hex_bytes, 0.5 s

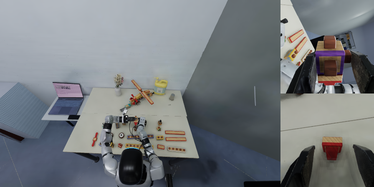R 21 1022 501, 15 50 85, 98 3 -19, 51. L -44 812 408, 100 5 4, 6 -94 -34, 42. Camera 1066, 0 76 65, 100 1 0

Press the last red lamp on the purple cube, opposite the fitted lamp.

78E7EE8C38057FB7F85FE800800800800800800FFF
